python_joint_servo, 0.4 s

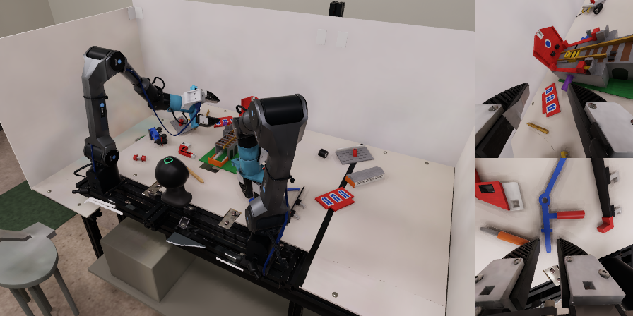R joints 43 79 -36 -7 54 72, 146 -175 163, 3 -10 -100, -39 -92 8, 30. L joints -3 102 -43 56 -42 11, 440 142 249, 74 -57 -36, -64 -42 -64, 69. Camera -543 -509 840, 71 40 -57, 49 -87 0
right.servo_j([0.746, 1.387, -0.624, -0.117, 0.942, 1.261])
right.gripper.move(0.030)
left.servo_j([-0.053, 1.773, -0.759, 0.970, -0.734, 0.196])
left.gripper.move(0.069)

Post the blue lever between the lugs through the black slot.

right.servo_j([0.745, 1.396, -0.621, -0.132, 0.927, 1.265])
right.gripper.move(0.029)
